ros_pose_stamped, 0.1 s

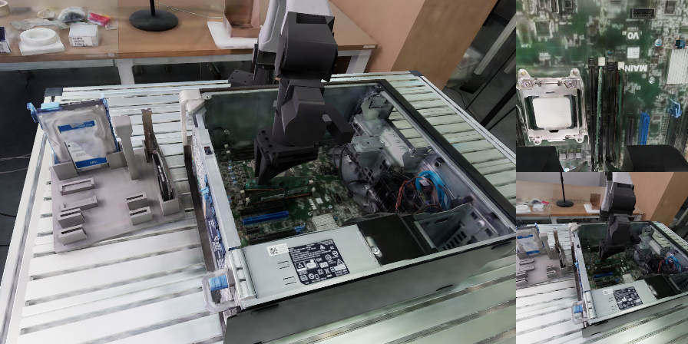R 395 103 74, 3 5 -100, 83 55 6, 19. Camera 799 167 512, -68 -12 -72, -29 95 12
pose: {position: {x: 0.3946, y: 0.1033, z: 0.0741}, orientation: {x: 0.471, y: 0.881, z: 0.031, w: 0.003}}
gripper: {position: 0.0188}

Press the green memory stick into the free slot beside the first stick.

pose: {position: {x: 0.3939, y: 0.1030, z: 0.0687}, orientation: {x: 0.472, y: 0.881, z: 0.026, w: -0.002}}
gripper: {position: 0.0191}
